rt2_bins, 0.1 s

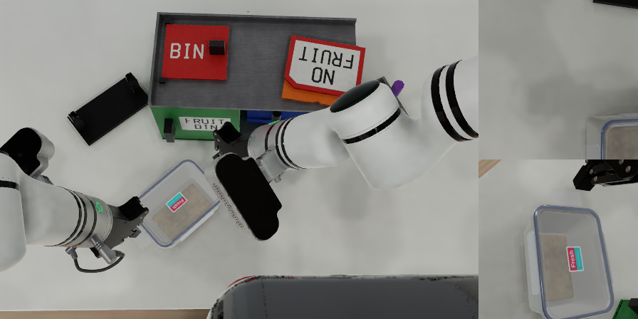R 338 66 108, 23 44 -87, 73 52 46, 0. L 234 189 107, 12 -16 -98, 65 -73 20, 0. Camera 101 44 791, 32 -1 -95, -2 -100 0

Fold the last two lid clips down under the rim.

0 127 128 128 128 128 129 255 130 127 129 128 128 128 255
